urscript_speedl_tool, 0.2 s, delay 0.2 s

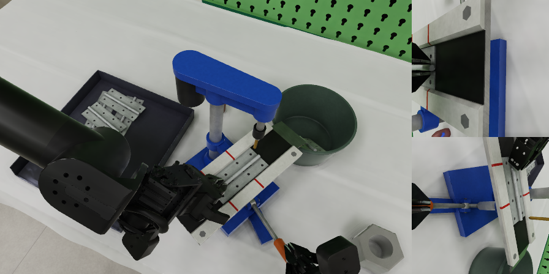R 163 652 133, -30 64 70, 92 0 39, 0. L 24 602 248, 49 77 42, -65 0 76, 7. Camera 772, 0 86 52, 100 0 0

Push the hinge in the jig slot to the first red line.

speedl(in_tool([0.000, 0.000, 0.000, 0.00, 0.00, 0.00]), a=5) # right
rq_move(255) # right
speedl(in_tool([-0.006, -0.001, 0.008, 0.00, 0.00, 0.00]), a=5) # left
rq_move(255) # left
